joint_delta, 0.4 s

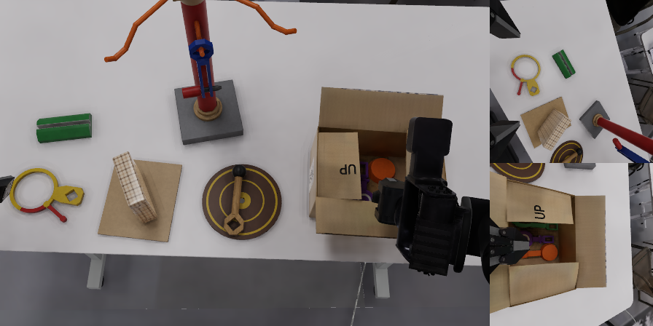R joints -6 -23 11 -120 -83 68 -69, 430 -178 142, 56 -1 -83, -1 -100 1, 0. L joints 16 50 29 -128 26 79 -38, 380 438 217, 50 -20 -84, -36 -93 0, 107. Camera 137 33 861, 40 4 -91, 9 -100 0

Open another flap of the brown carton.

R486505503512498504497500
